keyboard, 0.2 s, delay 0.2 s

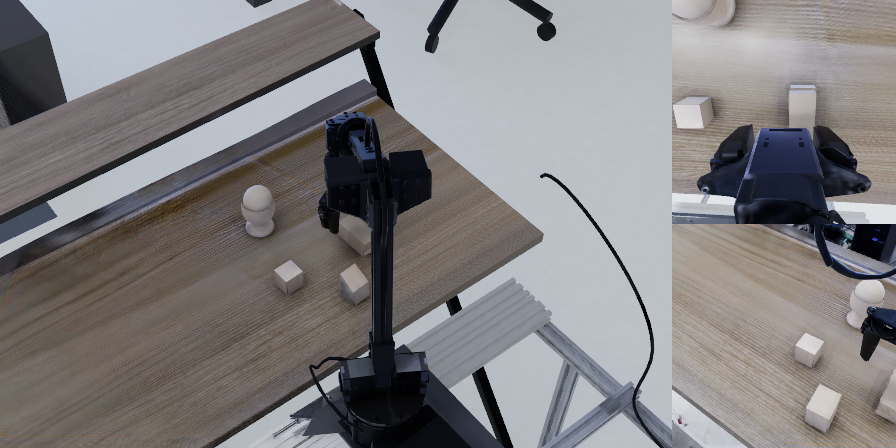R 15 956 906, 0 100 -1, 76 1 65, 55. Camera 1032, 0 73 68, 100 0 0

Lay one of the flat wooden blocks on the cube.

> f6
